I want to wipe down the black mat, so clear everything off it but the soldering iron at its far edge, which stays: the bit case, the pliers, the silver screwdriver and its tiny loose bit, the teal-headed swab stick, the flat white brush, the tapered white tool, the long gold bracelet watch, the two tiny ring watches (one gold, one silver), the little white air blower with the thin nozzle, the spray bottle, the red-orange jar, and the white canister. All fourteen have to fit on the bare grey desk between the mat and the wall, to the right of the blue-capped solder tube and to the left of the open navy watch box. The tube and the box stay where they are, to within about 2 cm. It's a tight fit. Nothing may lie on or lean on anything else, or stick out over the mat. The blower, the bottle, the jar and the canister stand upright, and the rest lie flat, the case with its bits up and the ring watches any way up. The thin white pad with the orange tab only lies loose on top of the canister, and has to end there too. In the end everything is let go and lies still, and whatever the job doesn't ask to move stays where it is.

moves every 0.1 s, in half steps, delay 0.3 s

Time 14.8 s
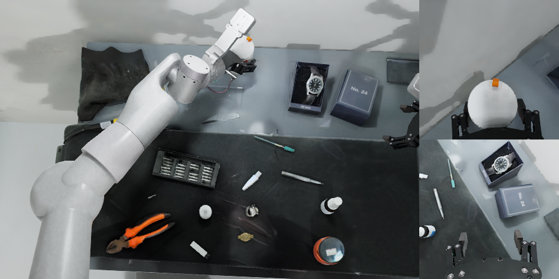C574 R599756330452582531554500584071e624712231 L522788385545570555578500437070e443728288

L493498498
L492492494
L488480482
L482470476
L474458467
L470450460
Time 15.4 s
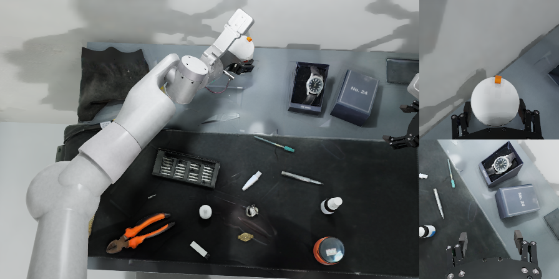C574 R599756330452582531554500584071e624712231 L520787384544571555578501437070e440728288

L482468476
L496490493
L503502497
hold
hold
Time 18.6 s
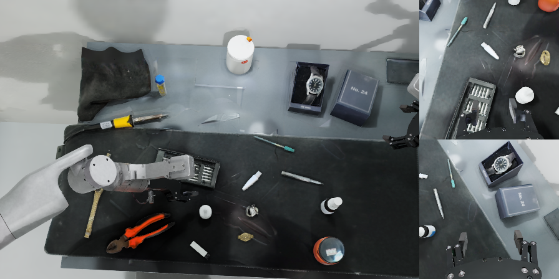C574 R599756330452582531554500584071e624712231 L493785304570571507511500401047e383721256

L491504478500506500500
L493504481498504500500
L493502479500506500500
L493504479500506502500
L494504483500506502500
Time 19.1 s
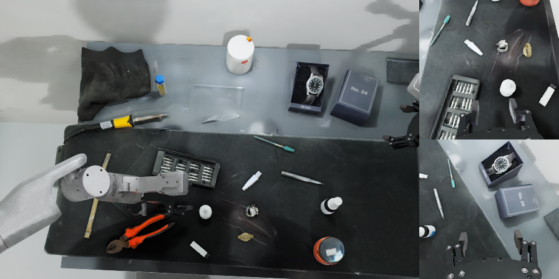C574 R599756330452582531554500584071e624712231 L491786296571570502503500400047e380720252

L494502485
L492500485500504500500
L494502485
L495504487500504500500
L496502493
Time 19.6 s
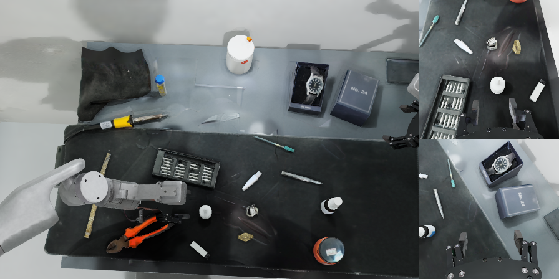C574 R599756330452582531554500584071e624712231 L490787291571571499499500400047e379719250

hold
hold
hold
L510512500
L522524499
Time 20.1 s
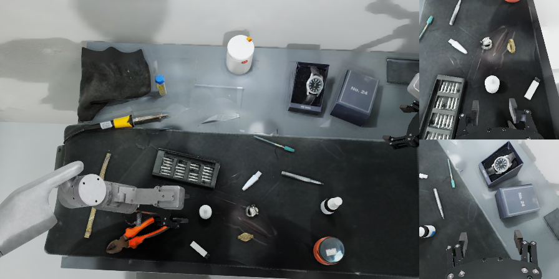C574 R599756330452582531554500584071e624712231 L489787289571571497496499400047e379719250

L538534497
L545542498
L540538495
L532532495
L524524498
L520520499
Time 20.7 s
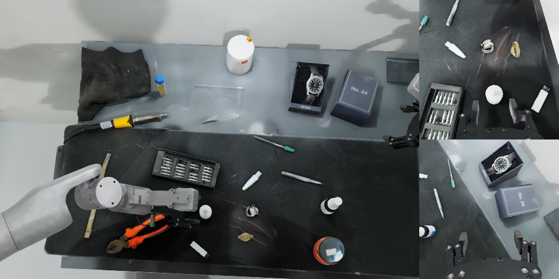C574 R599756330452582531554500584071e624712231 L496794289571571497496500400047e383724255

L514516499
L512512497
L506508501500500500471
L504504501500500500471
L502500500500500500482
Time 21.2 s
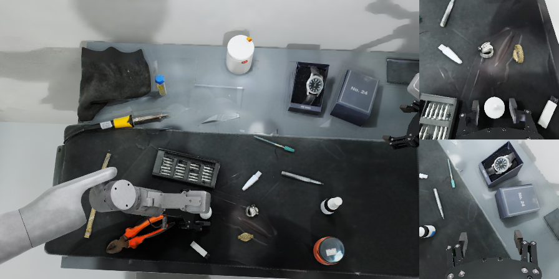C574 R599756330452582531554500584071e624712231 L501799289571571497496500400047e387728258

hold
hold
hold
hold
L502494500
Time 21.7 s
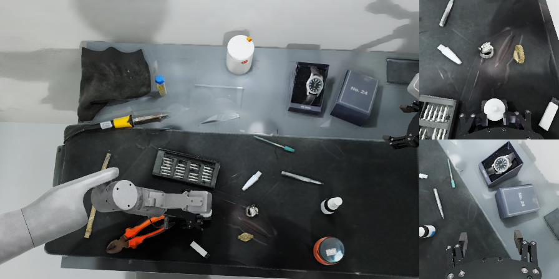C574 R599756330452582531554500584071e624712231 L502800289571571497496499400021e387728258

L500490500
L500476502
L499466504
L499456504
L499452504
L499468504
L497488505
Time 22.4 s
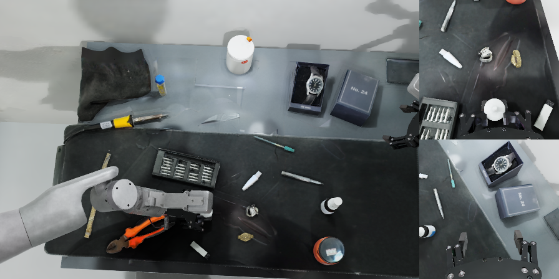C574 R599756330452582531554500584071e624712231 L502795288571571497496499400021e387727258

L497498503
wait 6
L515496521
L531494542500496500500
L543492551502494500500
L544494553
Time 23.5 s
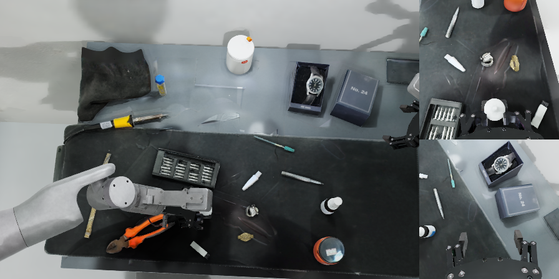C574 R599756330452582531554500584071e624712231 L502790290571571497496499400021e387725259

L546492555500496500500
L546492557500494500500
L546492557
L544492555501496498500
L544490555500494498500e548516530
